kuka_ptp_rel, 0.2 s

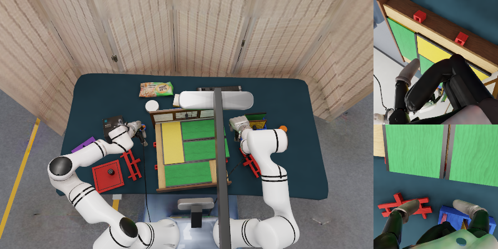R joints 103 -74 -37 -93 -6 27 -5, 446 -222 100, -27 -3 -96, 95 15 -27, 53, tips 13 89 129, 5 135 152, -8 77 94, -25 82 77, -43 75 77. L joints -53 -63 -46 -93 -67 52 107, 409 219 157, -29 -66 -69, 84 18 -52, 54, tips 23 88 127, 44 133 144, 34 76 79, 51 74 70, 61 80 51. Camera 15 45 1238, 40 -2 -92, -3 -100 1

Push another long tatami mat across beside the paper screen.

R: PTP_REL {A1 1.13, A2 -3.43, A3 -0.08, A4 1.05, A5 2.73, A6 1.19, A7 0.10}
R: GRIP(60.1)
L: PTP_REL {A1 -0.05, A2 -0.03, A3 0.08, A4 0.05, A5 -0.01, A6 0.03, A7 0.19}
L: GRIP(59.9)
